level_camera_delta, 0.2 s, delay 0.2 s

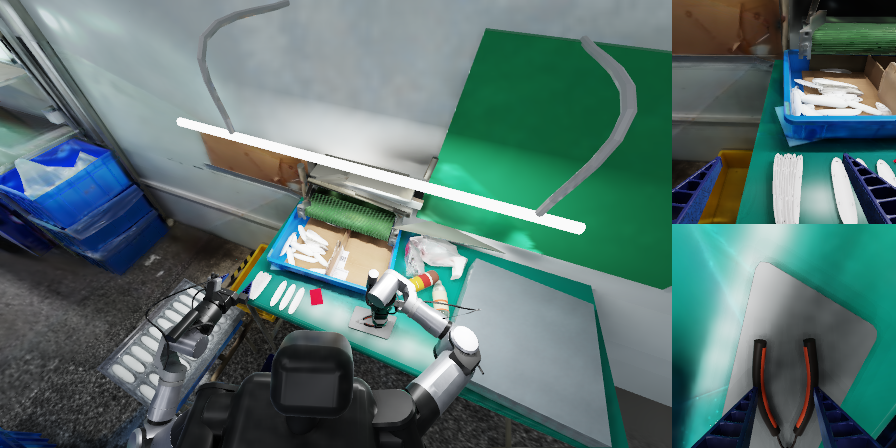R 181 1092 404, 8 100 0, 2 0 -100, 47. L -357 931 499, 30 26 92, 95 -2 -31, 103. Camera 1120, 1 77 64, 100 -2 0

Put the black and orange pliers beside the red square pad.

R499481499500500500491
